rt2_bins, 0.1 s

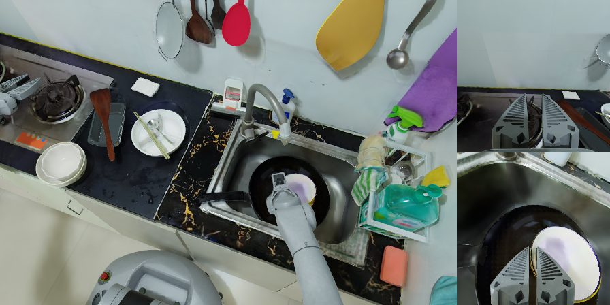R 611 -343 96, 47 9 -88, 46 -87 16, 17. L 609 540 373, 93 4 -38, 4 -100 0, 39. Camera 184 -309 1157, 44 16 -88, 34 -94 -1

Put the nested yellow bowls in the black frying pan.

0 128 128 126 128 128 128 250 128 128 128 128 128 128 170
